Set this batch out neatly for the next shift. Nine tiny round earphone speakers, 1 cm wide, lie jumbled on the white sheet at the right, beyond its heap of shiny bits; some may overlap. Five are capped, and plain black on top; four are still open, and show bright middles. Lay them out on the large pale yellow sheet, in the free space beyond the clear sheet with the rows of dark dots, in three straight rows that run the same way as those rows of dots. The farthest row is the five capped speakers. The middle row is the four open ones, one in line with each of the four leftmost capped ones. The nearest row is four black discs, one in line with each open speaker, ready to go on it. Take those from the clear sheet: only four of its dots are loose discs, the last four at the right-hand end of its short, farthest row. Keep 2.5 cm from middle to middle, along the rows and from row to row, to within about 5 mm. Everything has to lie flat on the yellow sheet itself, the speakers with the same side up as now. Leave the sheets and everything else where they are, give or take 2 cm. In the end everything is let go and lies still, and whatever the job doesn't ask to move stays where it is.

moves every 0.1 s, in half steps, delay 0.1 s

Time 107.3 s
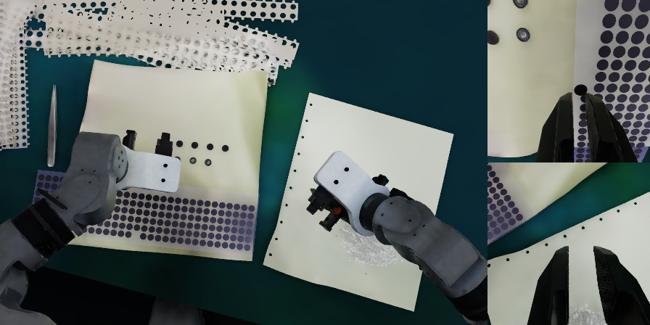C580 R527694278450577540564501577018e577660228 L460709281502600498489499401008e433654247

L541518524
L527522520
L511524511e519500515
L502522506e511496509
L498516496
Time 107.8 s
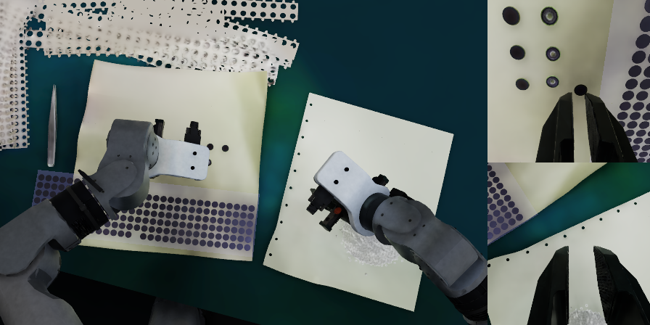C580 R527694278450577540564501577018e577660228 L468712285502600499489499401008e441656252

L498512496
L500506498
hold
L502502498
L502502498
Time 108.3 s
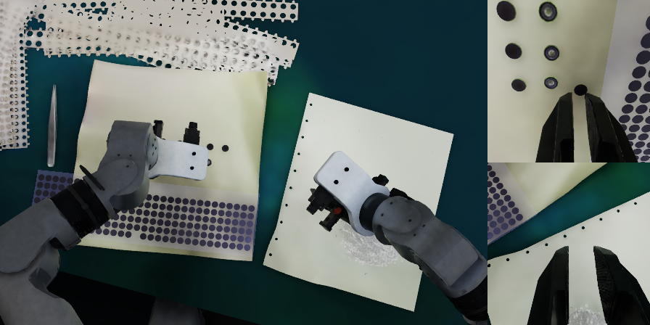C580 R527694278450577540564501577018e577660228 L468714285501600498490498400008e441656253

hold
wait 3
L504498500
L504496498
L504500498
hold
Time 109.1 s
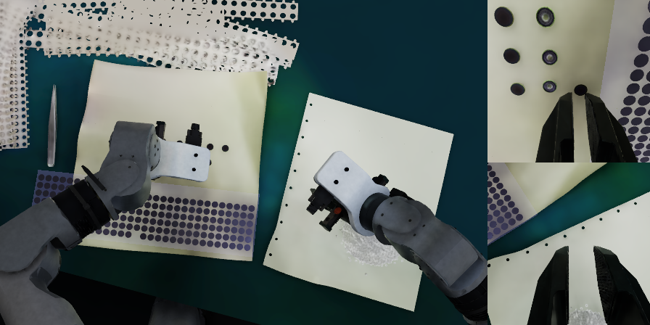C580 R527694278450577540564501577018e577660228 L468714284501600498489498401008e441656253

hold
hold
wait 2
L498502500500500500508
L498502500500500500508
L498502500500500500506
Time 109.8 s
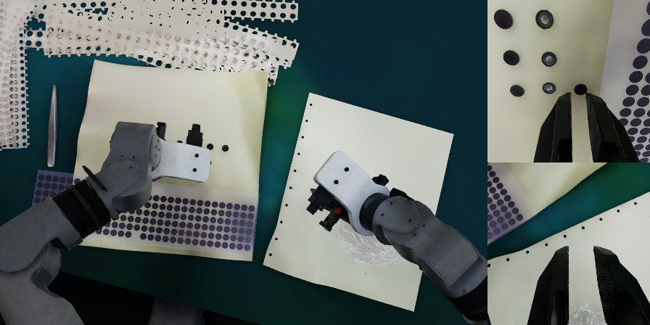C580 R527694278450577540564501577018e577660228 L469714284501600498489498401012e441656253

hold
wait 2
L500492500
L500486500
L486478495
L471474490
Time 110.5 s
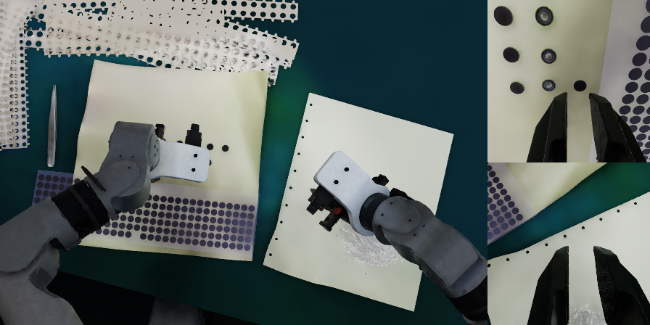C580 R527694278450577540564501577018e577660228 L468713284501600498489498401015e440655252

L451478481
L442486473
L449496477
L463504484
L484512493
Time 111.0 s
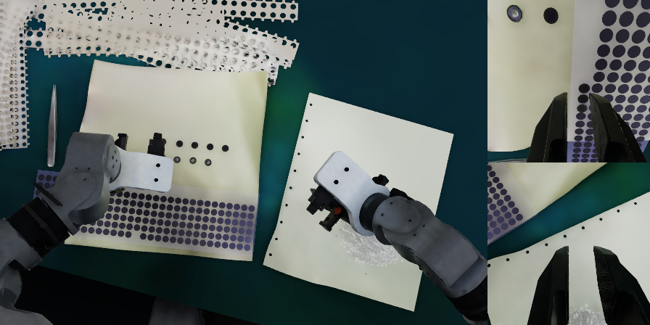C580 R527694278450577540564501577018e577660228 L455711280500600498491498400015e432651246

L496514498
L502508502
L500504502
hold
hold
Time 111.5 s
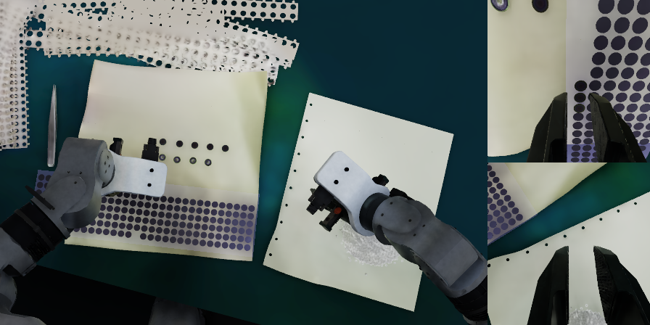C580 R527694278450577540564501577018e577660228 L453713279501600498489498401015e431652244

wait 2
L502502498
L504502498
L504504498
L504504500
L502506500
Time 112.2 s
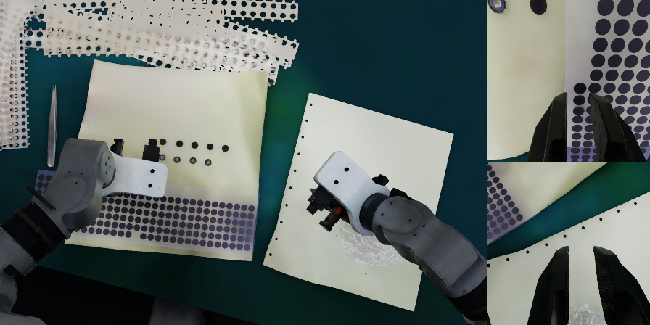C580 R527694278450577540564501577018e577660228 L454713279501600498489498401015e431652244

L500508500
L498506500
L498504500
L498504500
L498504498
L498504498500500502490
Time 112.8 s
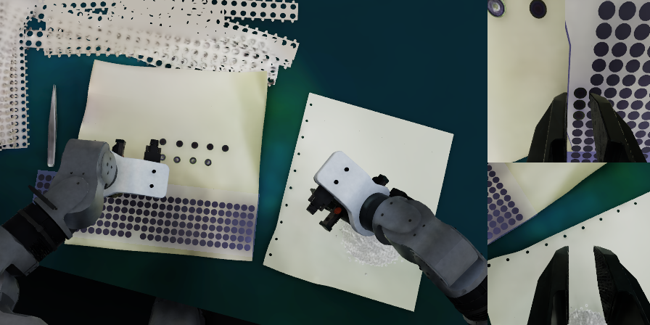C580 R527694278450577540564501577018e577660228 L454714279501600498489498401015e431653244

L500504498500500502490
L498504498500500502495
L498504496
L498502498
L498502498
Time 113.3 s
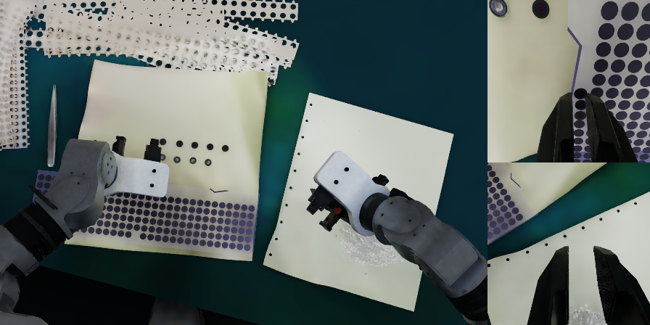C580 R527694278450577540564501577018e577660228 L454714279501600499489499401008e431653244

L498496496
L498490498
L498480498
L498472498
L500474504
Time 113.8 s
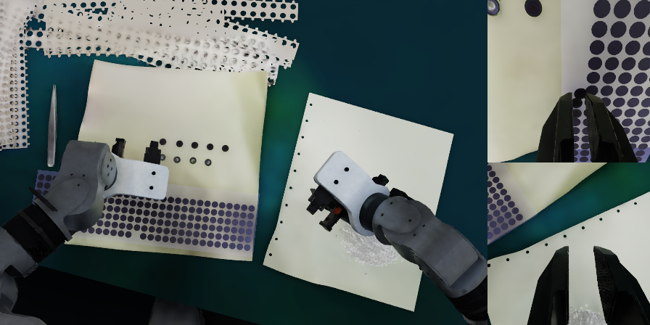C580 R527694278450577540564501577018e577660228 L454713278500600498489498401008e431652244

L504482506
L504488508
L504488508
L504488508
L504488508
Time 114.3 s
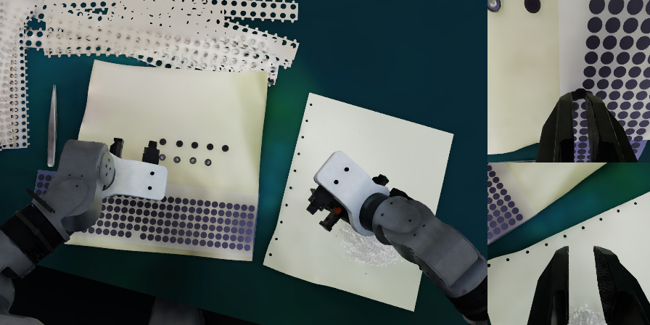C580 R527694278450577540564501577018e577660228 L454712278500600498489498401008e430651244

L502492506
L500496502
hold
hold
hold
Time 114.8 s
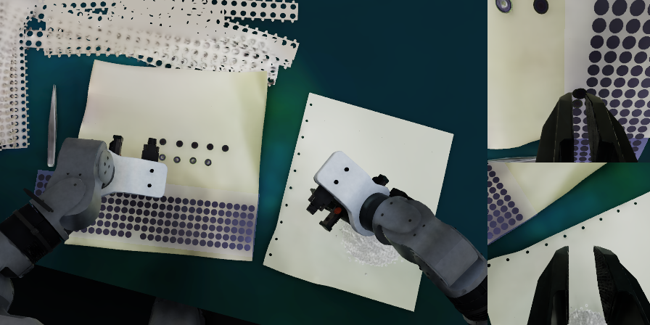C580 R527694278450577540564501577018e577660228 L454711279500600499489499401008e431651245

hold
L514496503
L528492506
L553496511
L567504512
L571510516
L565512518
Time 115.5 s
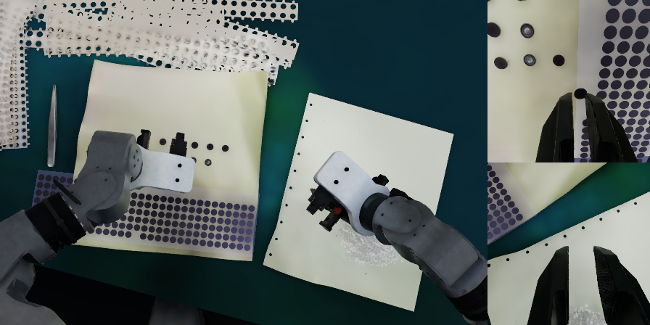C580 R527694278450577540564501577018e577660228 L466709281503600498487499401008e436653250

L551516515
L535520512
L513522509
L502520508
L496514506e504498504
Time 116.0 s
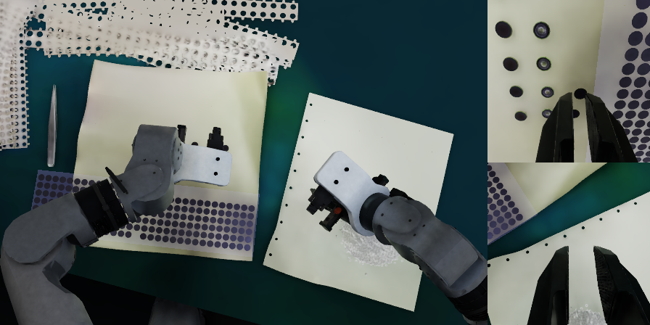C580 R527694278450577540564501577018e577660228 L476713283502600497489498401008e445656255

L498508502e502494504
L500506498
L498504498
hold
hold
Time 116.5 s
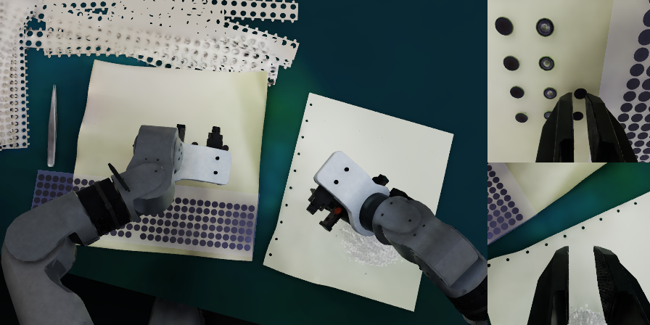C580 R527694278450577540564501577018e577660228 L476714283501600498490498401008e446656256

hold
hold
L500502500500500500508
L500500500500500500508
L500500500500500500506
